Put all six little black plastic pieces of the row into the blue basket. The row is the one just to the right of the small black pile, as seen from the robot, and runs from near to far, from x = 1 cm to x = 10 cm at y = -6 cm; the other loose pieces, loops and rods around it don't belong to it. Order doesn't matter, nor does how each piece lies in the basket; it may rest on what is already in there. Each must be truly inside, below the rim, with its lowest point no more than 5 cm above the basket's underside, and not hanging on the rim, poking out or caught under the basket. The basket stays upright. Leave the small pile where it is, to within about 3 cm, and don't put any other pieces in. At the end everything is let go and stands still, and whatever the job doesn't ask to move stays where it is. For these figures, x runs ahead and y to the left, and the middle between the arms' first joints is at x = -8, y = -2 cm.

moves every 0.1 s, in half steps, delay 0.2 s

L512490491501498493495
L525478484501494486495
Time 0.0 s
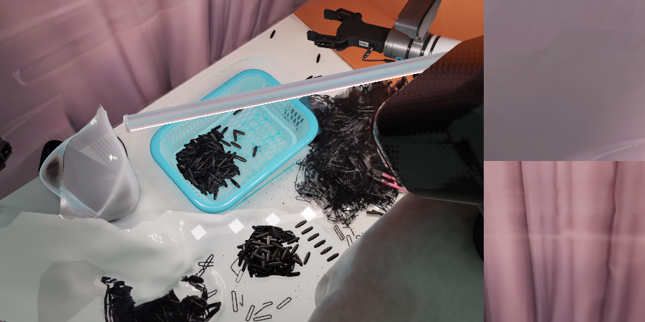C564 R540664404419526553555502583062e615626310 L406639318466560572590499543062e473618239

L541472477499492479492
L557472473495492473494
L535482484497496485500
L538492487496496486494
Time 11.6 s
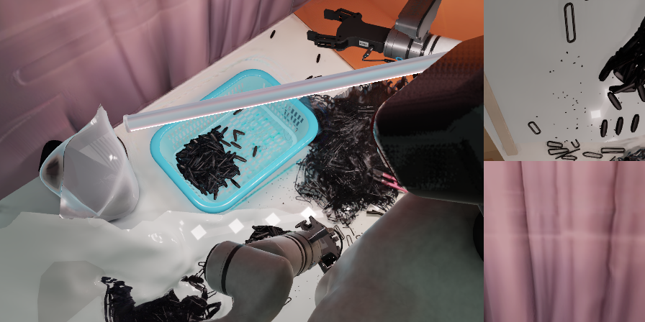C564 R540664404419526553555502583062e615626310 L540683303545582537449490585004e483623224

L464460556519502512497
L464468553516502512497
L477476535511502509496
L477482538511502509496
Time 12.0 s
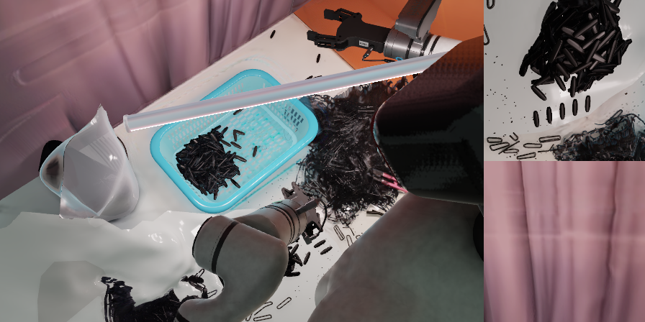C564 R540664404419526553555502583062e615626310 L531675314537581546450475583004e480622229

L466484550514500511497
L457482561517500514497
L476486540512502507496
L476494540512502507496
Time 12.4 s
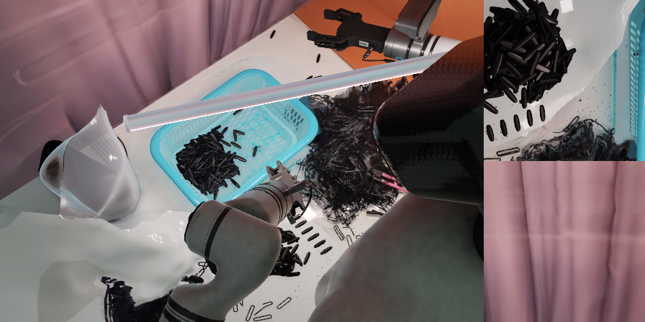C564 R540664404419526553555502583062e615626310 L522671324529579554453463580004e477621233

L468500551514502511496
L457498561517500514496
L477494543512500507496
L479502540511502506496e489492511
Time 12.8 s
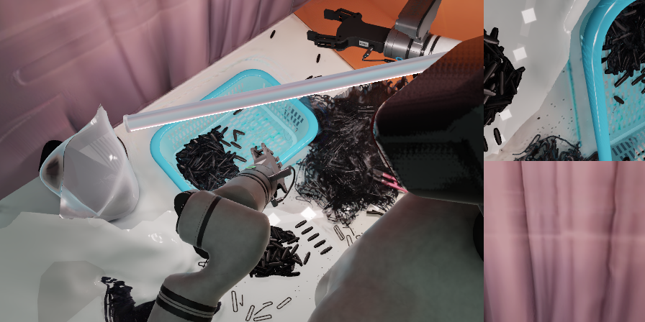C564 R540664404419526553555502583062e615626310 L514672333523576561457452576004e476620235

L472512552512502507496e490494515
L461516556513502510496
L479506540511500506496
L485512539510500503496
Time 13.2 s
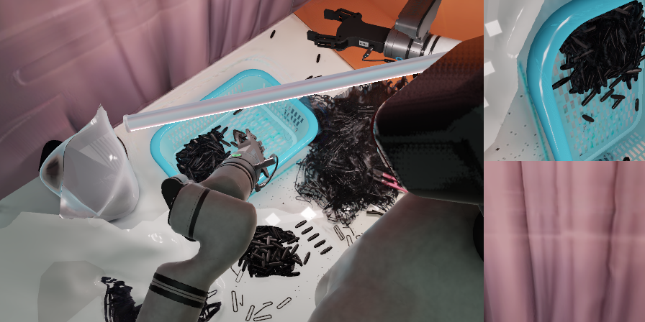C564 R540664404419526553555502583062e615626310 L507675342518573566460444573004e475619237

L478530544509502505496
L473536547509502505496
L493516535507502501496
L497518526
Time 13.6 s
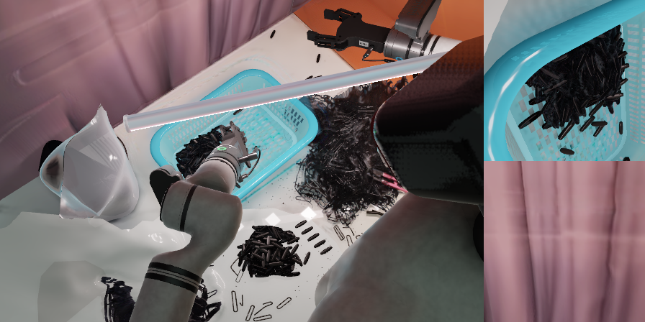C564 R540664404419526553555502583062e615626310 L501680349515571569463439570004e475619240

L496526528
L493528525
L501518524506502499496
L504514518
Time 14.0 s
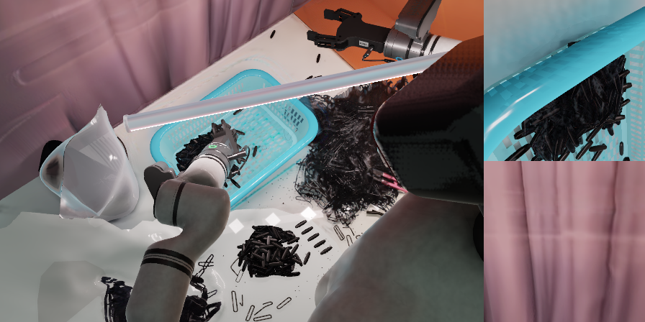C564 R540664404419526553555502583062e615626310 L497687353514570570463438569004e474618244

L506512515e494492521
L506510515e491490521
L500506513
L501506508
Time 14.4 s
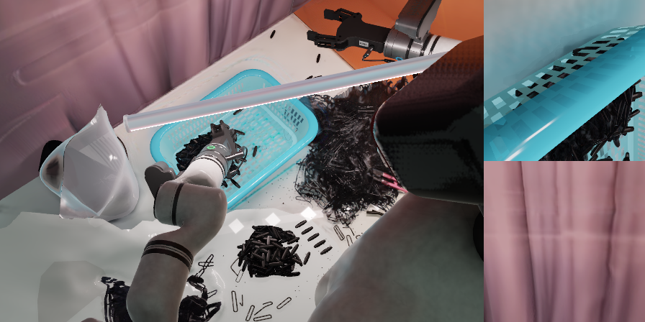C564 R540664404419526553555502583062e615626310 L496691356515569571463437568004e474617247

L503506510
L505504509
L509500507501502498514
L511502506501502498509
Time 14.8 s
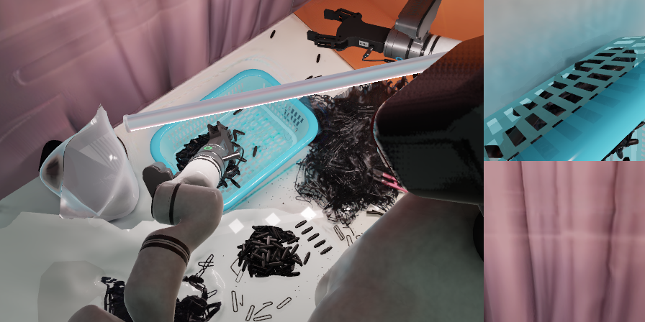C564 R540664404419526553555502583062e615626310 L494694357514569571464437568004e473616249

L508500506501500498506
L509496505
L511494506
L508496503
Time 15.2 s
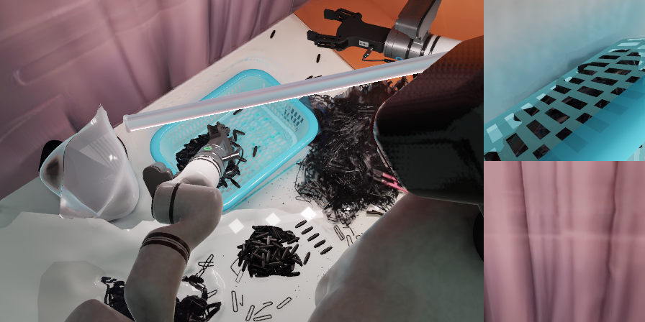C564 R540664404419526553555502583062e615626310 L495694357514569571464437568013e473616250

L508496503
L508496503
L508498503
L504498501
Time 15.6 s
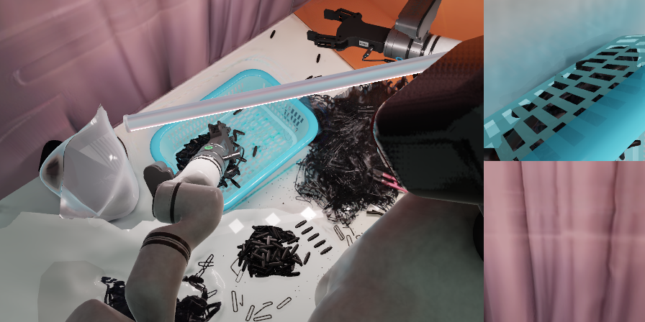C564 R540664404419526553555502583062e615626310 L495694358515569571464437568013e474616250

hold
hold
hold
hold
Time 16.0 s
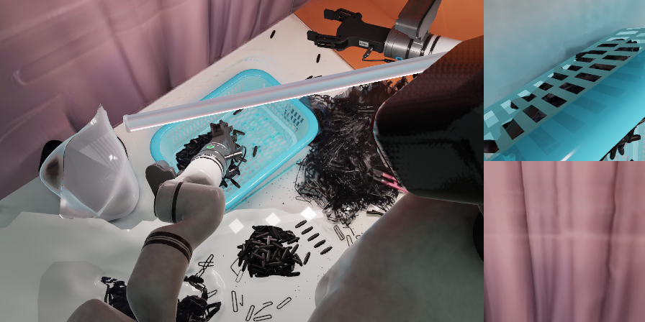C564 R540664404419526553555502583062e615626310 L496694358515568571463437568013e474616249

L506478492
L514454483
L522442466497500500500
L527438453496500499500
L538440439491500495500
L544448428486500492500
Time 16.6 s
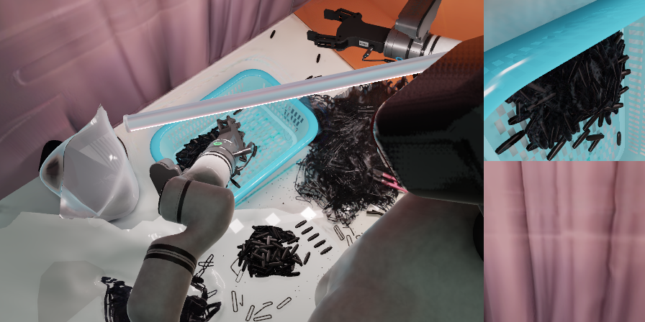C564 R540664404419526553555502583062e615626310 L501683354516568571462438568013e474618244

L542466434485500490500
L537482440485500490500
L537486443485500490500
L540492443486500489500
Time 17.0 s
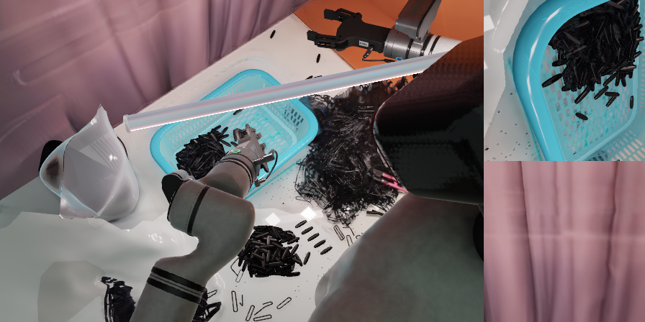C564 R540664404419526553555502583062e615626310 L512673339522574564458448574013e473618237

L543498442484502488500
L543502442483502486500
L542508444483500486500e516510487
L544516441483500486500e519512482
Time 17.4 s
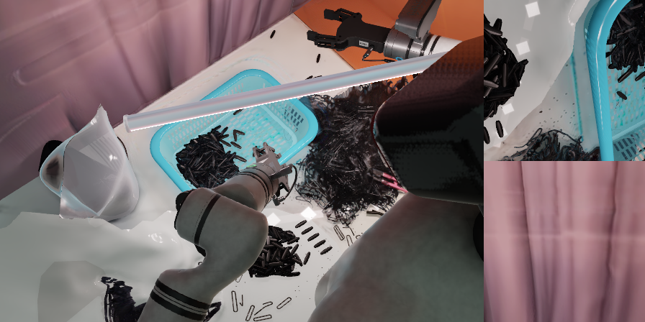C564 R540664404419526553555502583062e615626310 L519671329528577557454459579013e474619235

L547514443484500485500
L546520445483500486500
L544528448483500486500
L544528448484502485500
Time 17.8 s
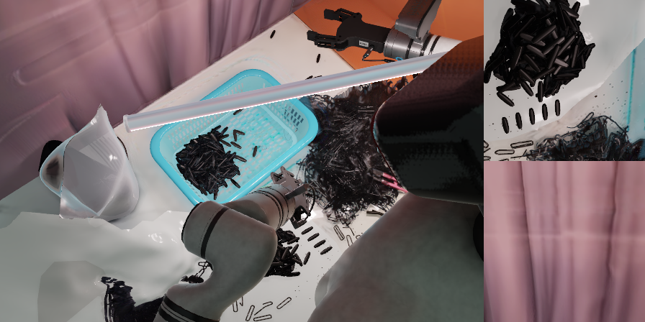C564 R540664404419526553555502583062e615626310 L529675316536581546450475583013e477620231

L540536453486500486500
L536544454486500489500
L532540459486500489500
L528536471490500490500
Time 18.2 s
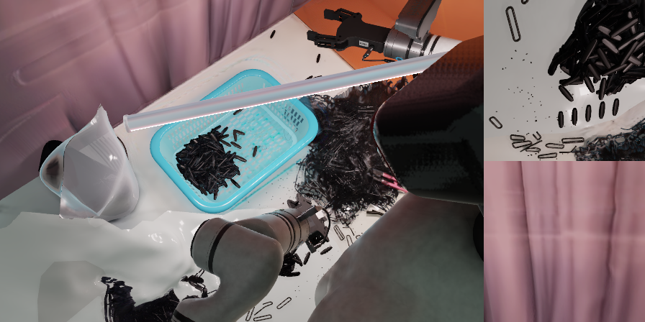C564 R540664404419526553555502583062e615626310 L536681307544582538449488585013e479621228

L520534480495500493500
L515530484497500495500
L514524488497500495500
L509514492
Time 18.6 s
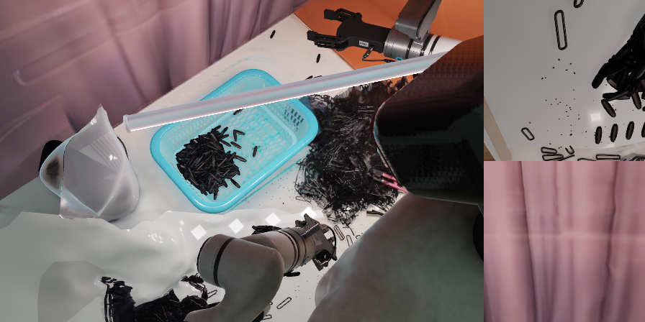C564 R540664404419526553555502583062e615626310 L541690301549581532448497586013e481622225

L508510496
L505512497
L505514497498500499500e493498505
L505514497e492498507
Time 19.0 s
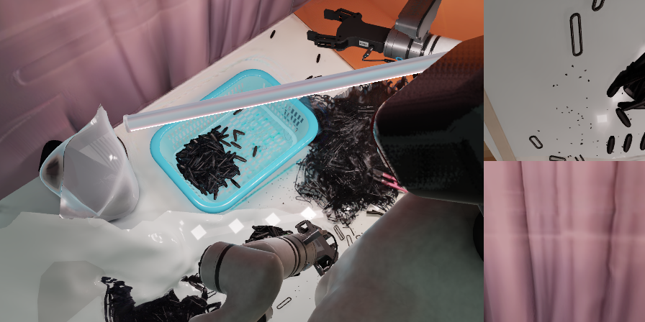C564 R540664404419526553555502583062e615626310 L542692300550581532448499585013e482623224

L502514497
L502514494
L502508497498502499500
L501504498
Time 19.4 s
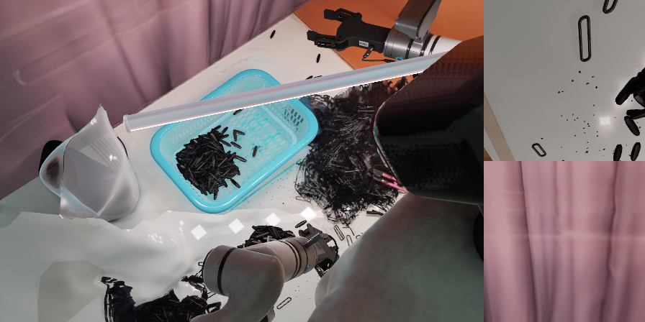C564 R540664404419526553555502583062e615626310 L543695299550581531448499585013e482622225

hold
hold
hold
L503504500
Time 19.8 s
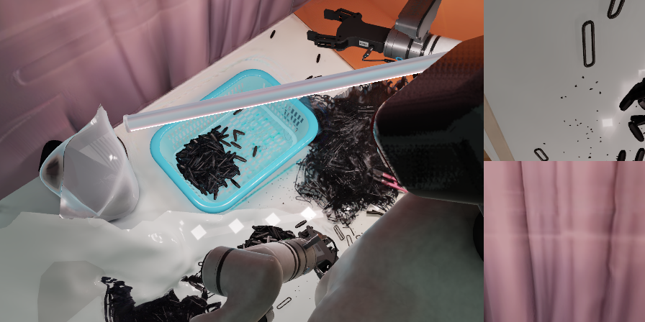C564 R540664404419526553555502583062e615626310 L543696299550581530448500586013e482622225

L504510498
L504510498
L503510500
L503508500
L503506500
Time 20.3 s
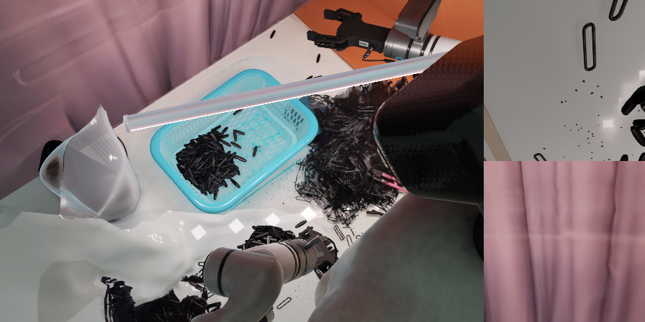C564 R540664404419526553555502583062e615626310 L543698299550581530449500586013e482623225

L501504498500500500487
L501504498500500500487
L501504498500500500495e490496503
Le489496504
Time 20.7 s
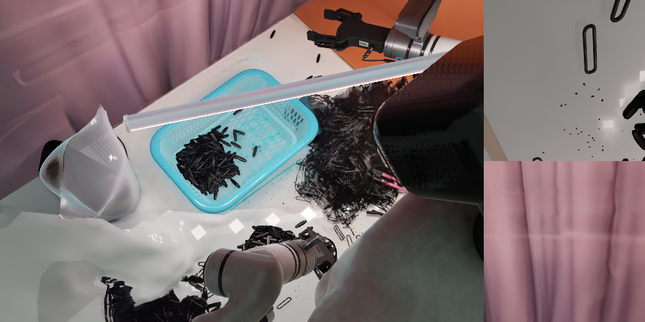C564 R540664404419526553555502583062e615626310 L544699299551581530449500586004e482623225

L495502496
L495502496
L497502498
hold
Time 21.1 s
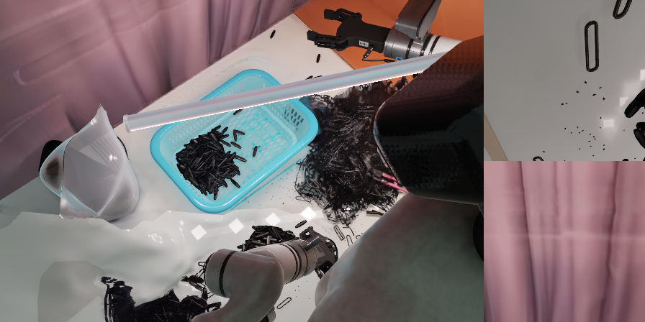C564 R540664404419526553555502583062e615626310 L544699299551581531448500586004e481622226

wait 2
L495482503
L493460509503500502496
L483438528508500506496
L476430534511500509496
L462428549516502512496
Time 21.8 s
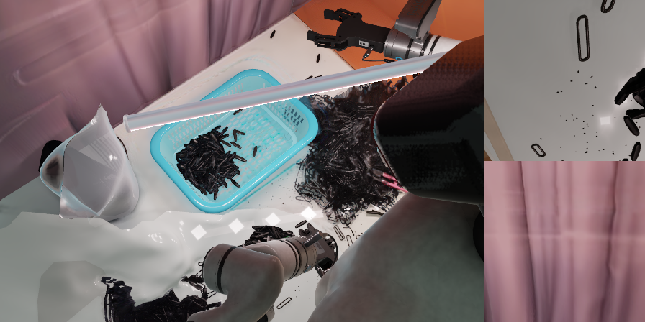C564 R540664404419526553555502583062e615626310 L542692301549581532448498585004e479621227

L453432557516502515496
L453448560518500516496
L461462553517500514496e495498519
L462470549514500511496
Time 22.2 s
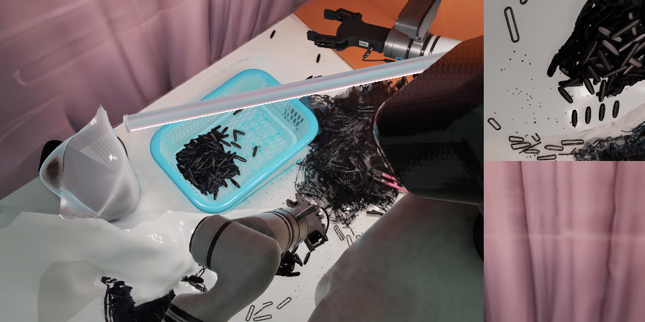C564 R540664404419526553555502583062e615626310 L533678312541582541449483584004e475619231

L464476553514502511496
L463480557516502512496
L460482557517500514496
L458490556516500512496
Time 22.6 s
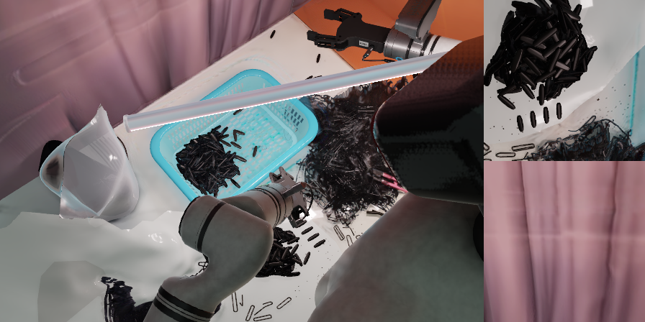C564 R540664404419526553555502583062e615626310 L526674321535581548451472583004e473618235

L457498558516500512496
L457498558516500512496
L460506557515500510496
L461512559514500508496e509506512
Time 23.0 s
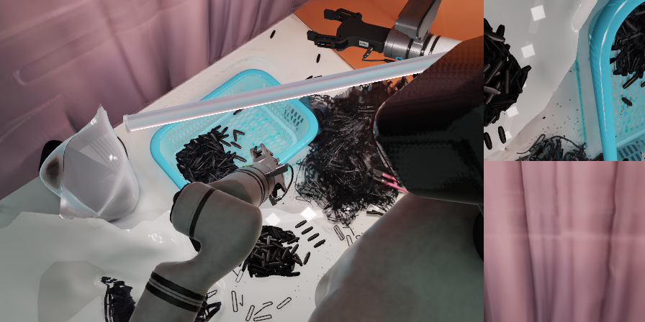C564 R540664404419526553555502583062e615626310 L515674333526578557455457578004e472617238

L464516553512500507496e510506513
L472522552511500506496
L470532551509500505496
L477528545509502505496
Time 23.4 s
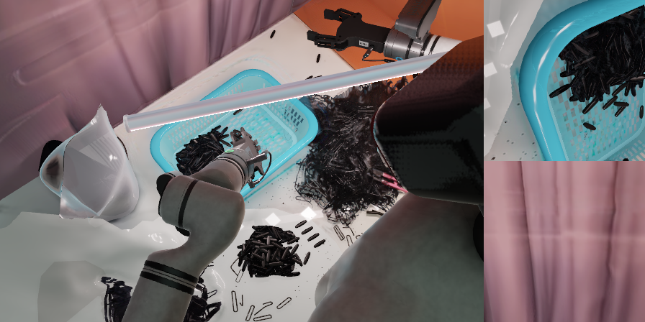C564 R540664404419526553555502583062e615626310 L507678343521575563458449575004e473618240

L484528536506500502496
L493528528
L497526523
L500518520
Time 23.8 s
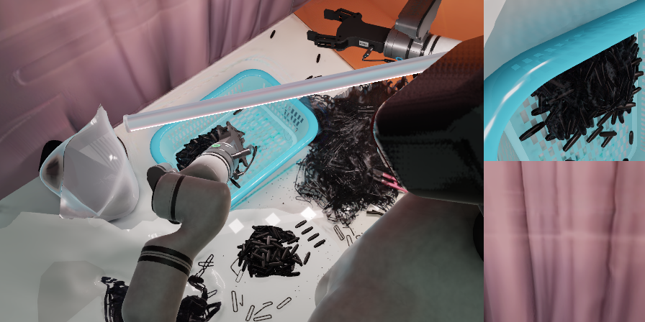C564 R540664404419526553555502583062e615626310 L500685350518573566460444573004e473617244

L502514514
L504512511
L504510511
L504508511e493492512
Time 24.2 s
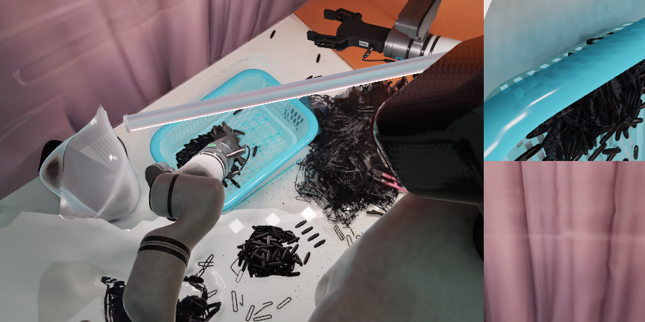C564 R540664404419526553555502583062e615626310 L498690353518573566460444573004e474617247

L505508509e492490514
L498506509
L499504507503500500514
L503504505501502498509
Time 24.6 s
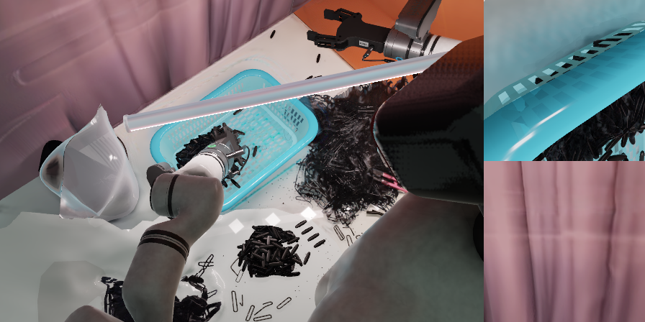C564 R540664404419526553555502583062e615626310 L498693354518573566460444573004e473616250

L506502502501500498506
L505496504
L506498502
L506498502
